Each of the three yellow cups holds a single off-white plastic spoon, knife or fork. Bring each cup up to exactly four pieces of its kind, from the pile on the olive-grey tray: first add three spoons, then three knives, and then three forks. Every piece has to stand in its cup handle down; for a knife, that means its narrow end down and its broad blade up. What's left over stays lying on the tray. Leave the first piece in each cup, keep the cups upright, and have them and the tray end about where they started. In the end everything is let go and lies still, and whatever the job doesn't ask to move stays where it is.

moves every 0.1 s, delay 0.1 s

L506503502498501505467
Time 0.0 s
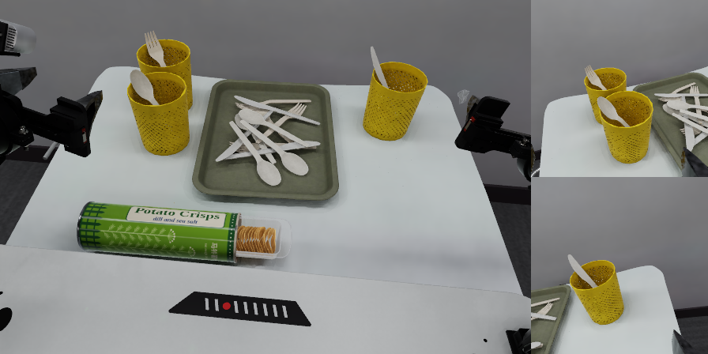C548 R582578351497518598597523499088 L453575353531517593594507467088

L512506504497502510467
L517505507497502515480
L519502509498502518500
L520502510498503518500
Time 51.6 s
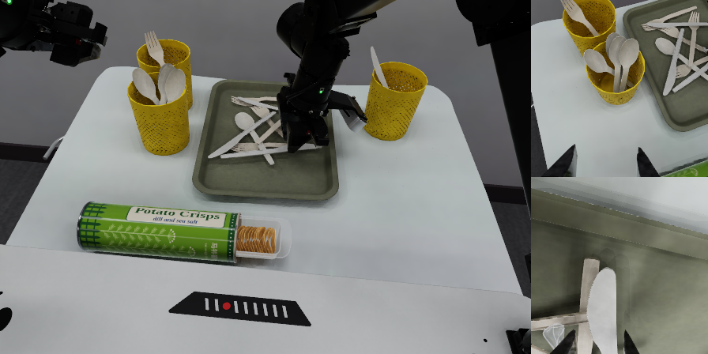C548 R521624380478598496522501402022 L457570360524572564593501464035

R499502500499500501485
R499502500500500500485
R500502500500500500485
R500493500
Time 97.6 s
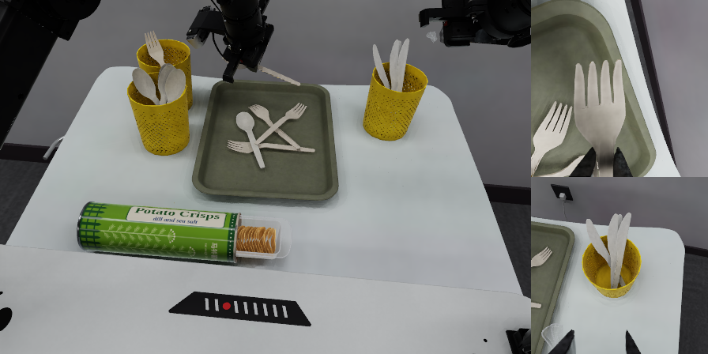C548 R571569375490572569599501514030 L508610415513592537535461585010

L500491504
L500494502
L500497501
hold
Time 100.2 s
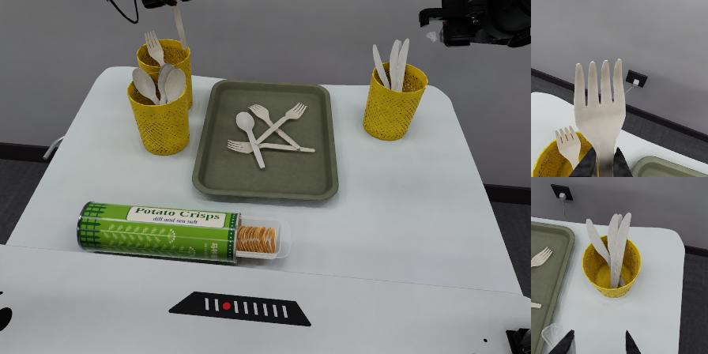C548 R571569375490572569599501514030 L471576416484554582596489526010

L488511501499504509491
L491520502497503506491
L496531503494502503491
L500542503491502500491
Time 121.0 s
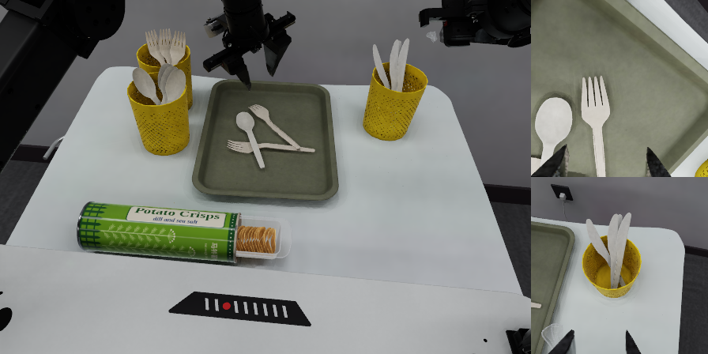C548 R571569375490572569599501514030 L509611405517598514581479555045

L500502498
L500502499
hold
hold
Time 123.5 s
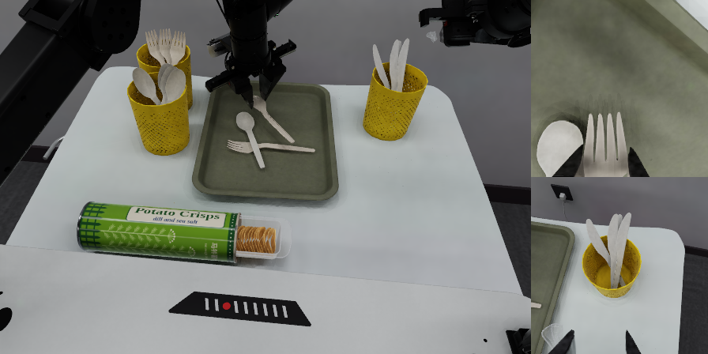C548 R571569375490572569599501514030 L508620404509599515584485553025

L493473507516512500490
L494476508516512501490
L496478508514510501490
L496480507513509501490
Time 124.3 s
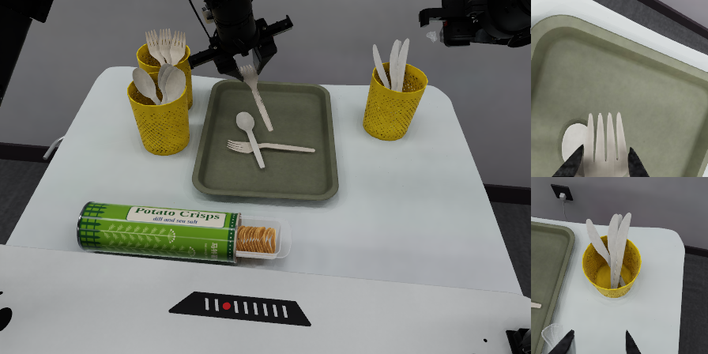C548 R571569375490572569599501514030 L504609406513592536592475530025

L500494503
L500494503
L500495503
L500497502
hold
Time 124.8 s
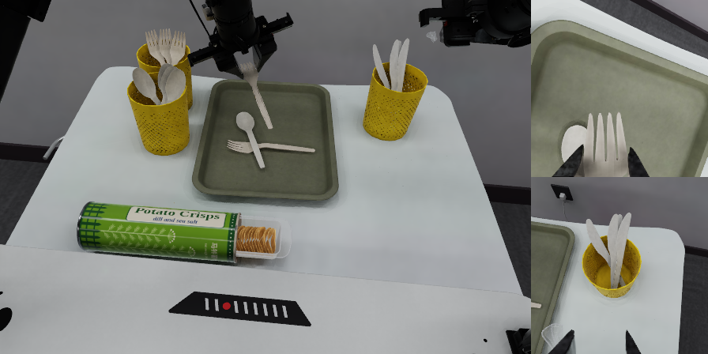C548 R571569375490572569599501514030 L504608407514592537592475529025

hold
L497490501503504499490
L495481502506508498490
L494471502509512496490
L492468503511514495490
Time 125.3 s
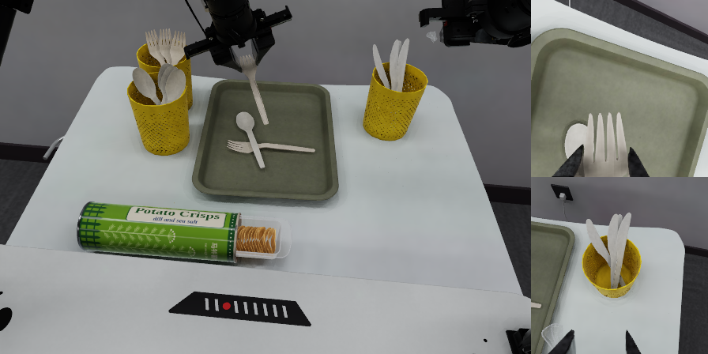C548 R571569375490572569599501514030 L503603407517590541594472522025

L492467503512516496490
L493467504513517496490
L492469503514517497490
L491470503515516497490
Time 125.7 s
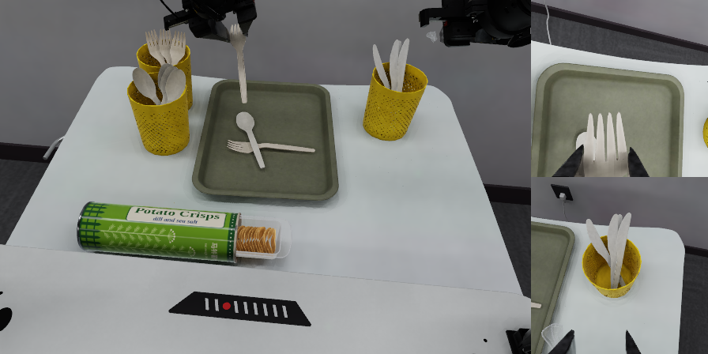C548 R571569375490572569599501514030 L499590408530581550594466500025

L491471503516516498490
L491471504516516498490
L489473504516515498490
L488474504517514498490
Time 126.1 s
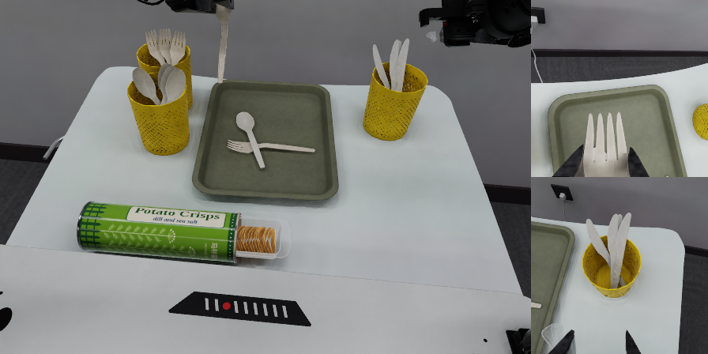C548 R571569375490572569599501514030 L494579410542570558591466476025

L488477504518514499490
L488479504518514499490
L486482505518513499490
L485484505519513499490
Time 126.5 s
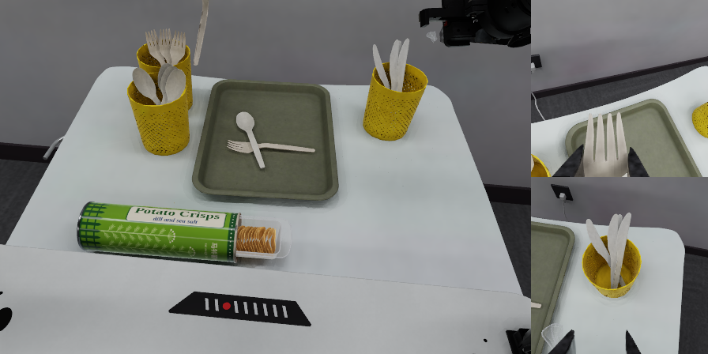C548 R571569375490572569599501514030 L488571412551556565585472456025

L483487505520512499490
L482488505520512500490
L482490505520510500490
L483492504520510500490
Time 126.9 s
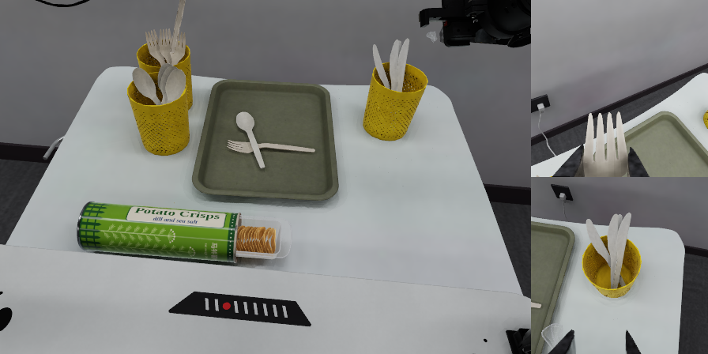C548 R571569375490572569599501514030 L479567415560541569579483441025

L486498503518509500490
L488503502515507500490
L492518501510506501490
L494527501507505501490
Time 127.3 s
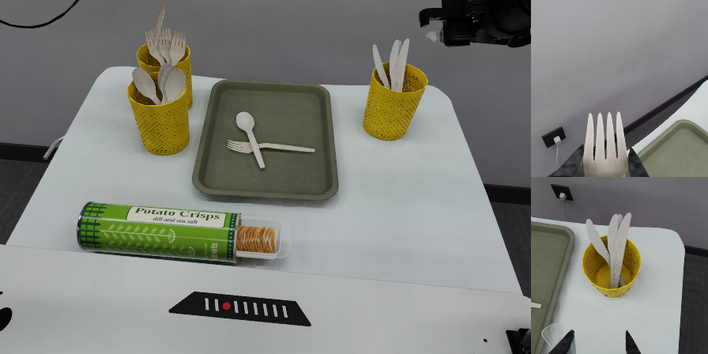C548 R571569375490572569599501514030 L473567416565527571575496434025

L498535499503504501490
L500537499
L502533499
L501528499500502500490
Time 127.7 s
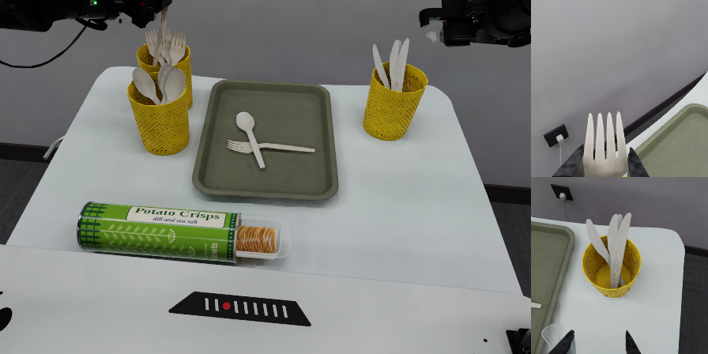C548 R571569375490572569599501514030 L471579417566526571573500432025

L501523498
L501520498
L502517498500502500490
L502512499
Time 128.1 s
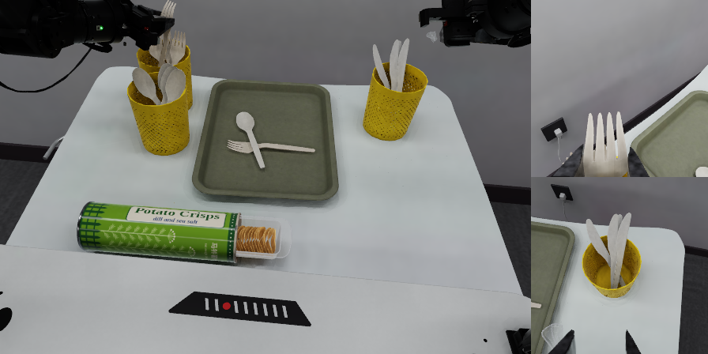C548 R571569375490572569599501514030 L471588416566527571573500432025

L502511499
L501511498
L501511498
L501511498499501500490
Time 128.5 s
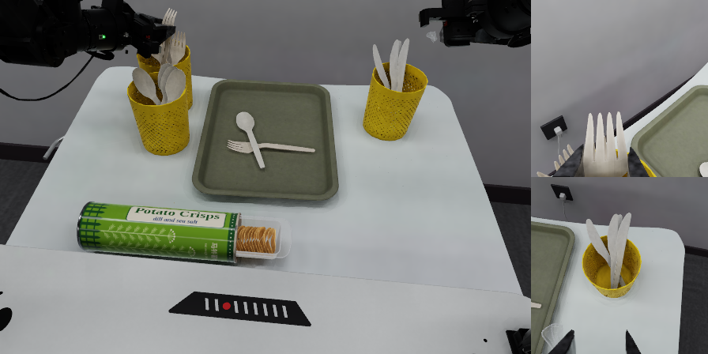C548 R571569375490572569599501514030 L471591417566527571573501432025

L502511497
L502510498
L501507498
L501505499
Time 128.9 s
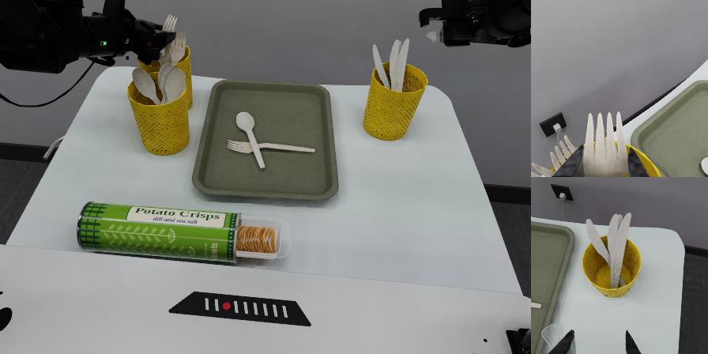C548 R571569375490572569599501514030 L471593416566527570573500432025

L502504499
L502503499
L502503499
L502503499
L501502499
L501501499
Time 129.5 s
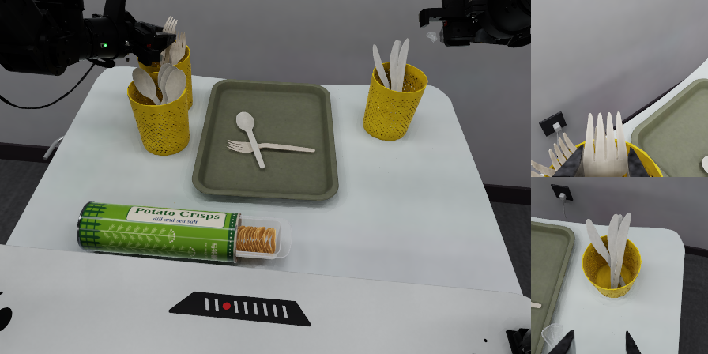C548 R571569375490572569599501514030 L471594416566528570573500432025

L502501499
L501501499
hold
hold
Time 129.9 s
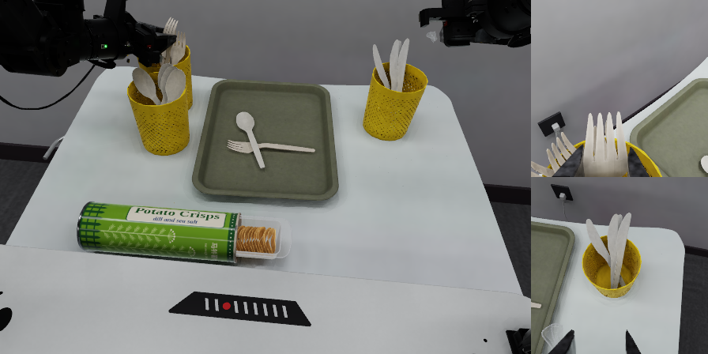C548 R571569375490572569599501514030 L471594416566527570573500431025

hold
hold
L500500500500500500514
L500500500500500500509
L500500500500500500506
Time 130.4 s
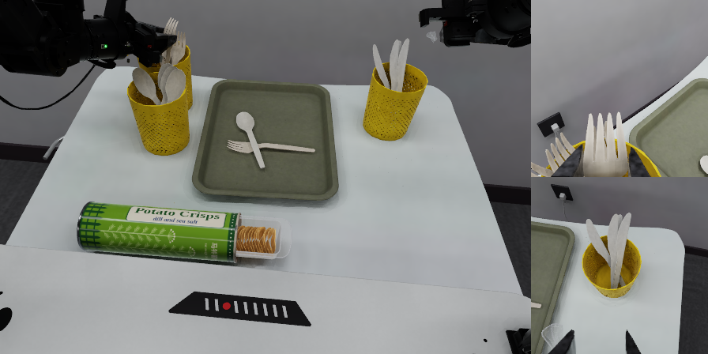C548 R571569375490572569599501514030 L471594416566527570573500431030

hold
hold
hold
L495493494499500501500
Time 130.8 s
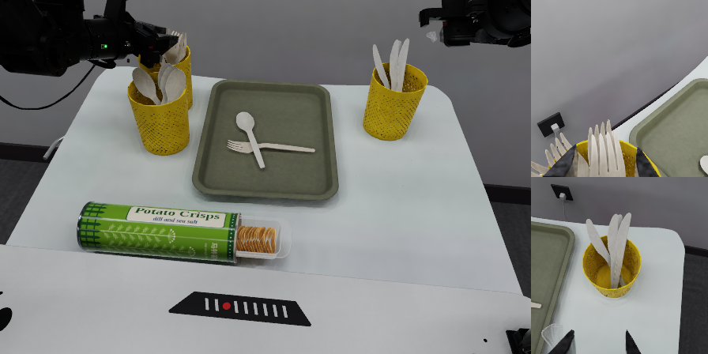C548 R571569375490572569599501514030 L471594416566527570572500431034

L490486489498500502500
L482474481497500504500
L477469475495500505500
L478467466493500506500
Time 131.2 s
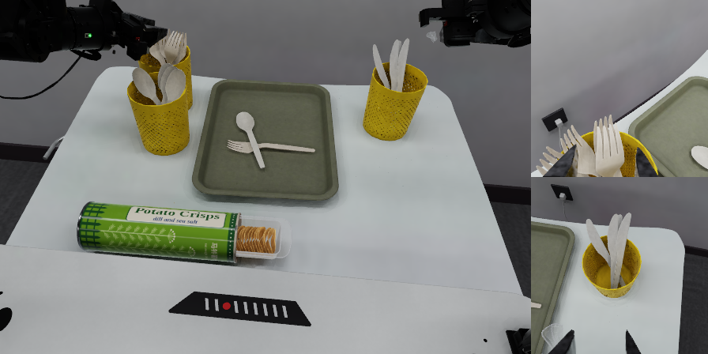C548 R571569375490572569599501514030 L467587411565531569573501431034

L480469460491500506500
L484472458491501506500
L487475458491501506500
L490481463491500506500
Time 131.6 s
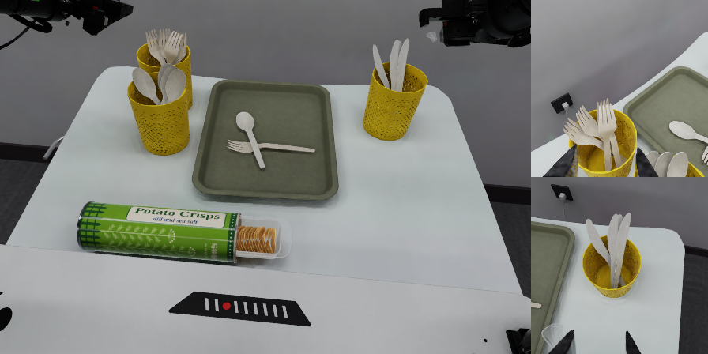C548 R571569375490572569599501514030 L459573398562540567573502431034

L492483468493500505500
L495492482495500503500
L497499493497500501500
L498502498
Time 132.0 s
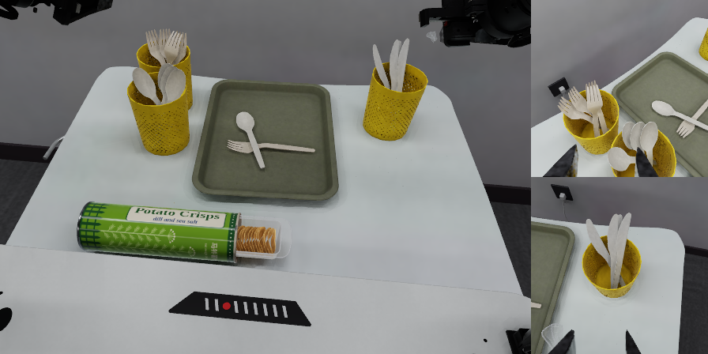C548 R571569375490572569599501514030 L457567388561547564572501430034

hold
hold
hold
hold
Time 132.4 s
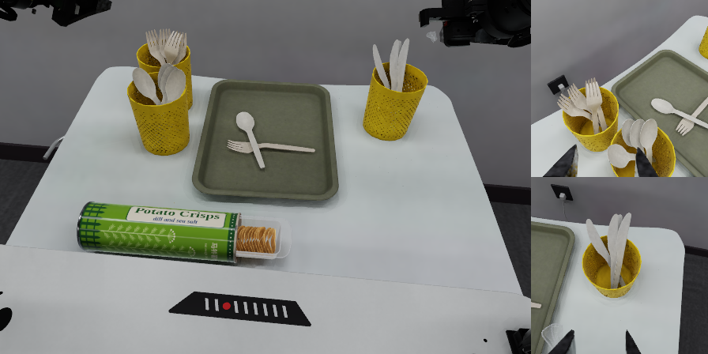C548 R571569375490572569599501514030 L456568388561548563572501431034

hold
hold
hold
hold
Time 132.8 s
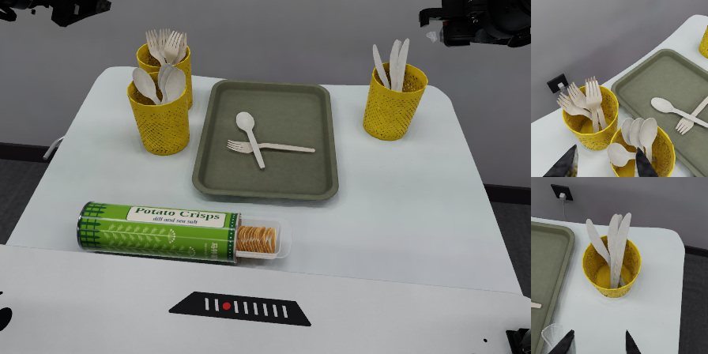C548 R571569375490572569599501514030 L456568388561548563572500431034

hold
hold
hold
hold
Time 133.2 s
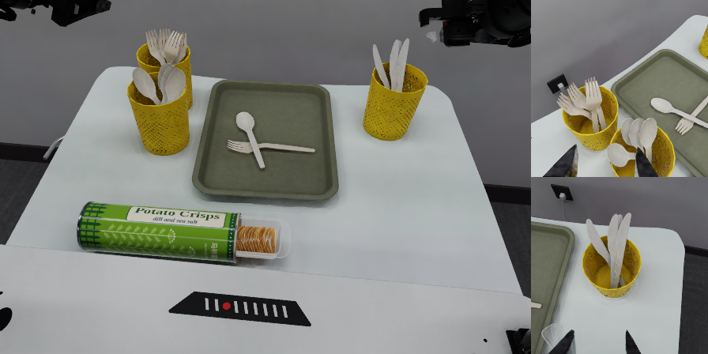C548 R571569375490572569599501514030 L456568388561548563572500431034

hold
hold
hold
hold
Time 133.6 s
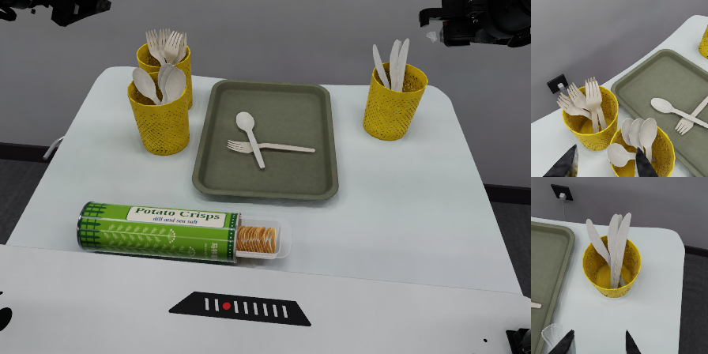C548 R571569375490572569599501514030 L456568388561548563572500431034

hold
hold
hold
hold
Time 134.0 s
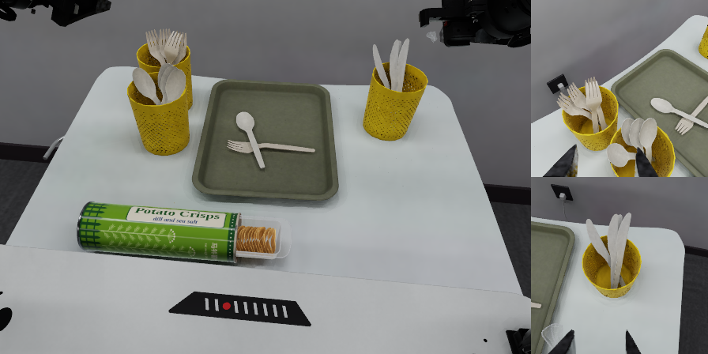C548 R571569375490572569599501514030 L456568388561548563572500431034

done
